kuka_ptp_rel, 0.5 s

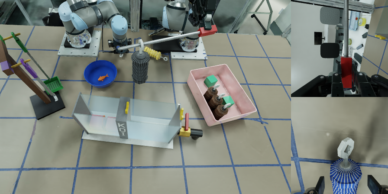R joints 126 -93 142 -115 -79 24, 64 -96 40, -46 -8 -89, 17 -99 1, 77. L joints -103 -66 -127 -7 108 -281, 459 214 494, 94 10 -34, -33 -11 -94, 21. Camera 874 6 796, -50 7 -87, 2 100 7

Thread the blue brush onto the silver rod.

R: PTP_REL {A1 0.05, A2 -0.04, A3 0.37, A4 -0.71, A5 0.06, A6 -0.19}
R: GRIP(36.8)
L: GRIP(0.5)
